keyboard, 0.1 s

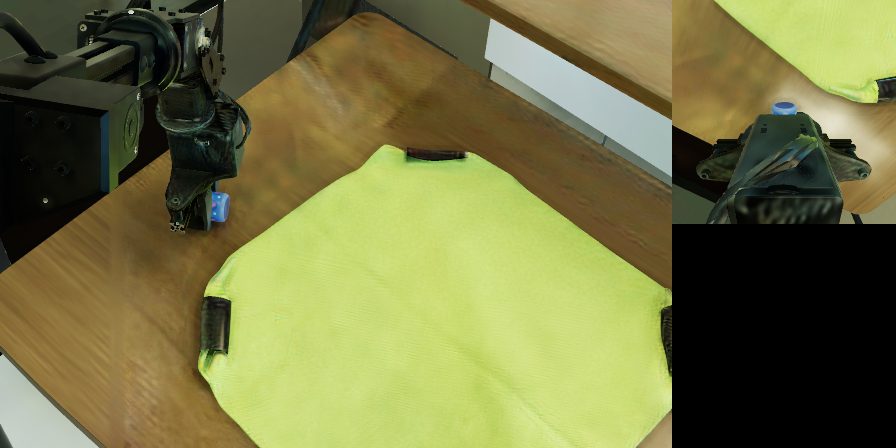R -102 608 497, 0 100 1, -16 1 -99, 20. Camera 622, 0 79 62, 100 0 0

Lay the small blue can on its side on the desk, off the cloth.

> a1 w1 x12
